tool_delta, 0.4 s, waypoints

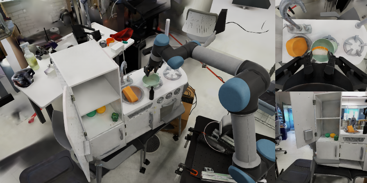R 89 899 990, -14 97 19, 83 1 56, 51. Camera 1312, 0 74 68, 100 0 0

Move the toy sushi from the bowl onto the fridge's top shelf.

R459372465495519494461
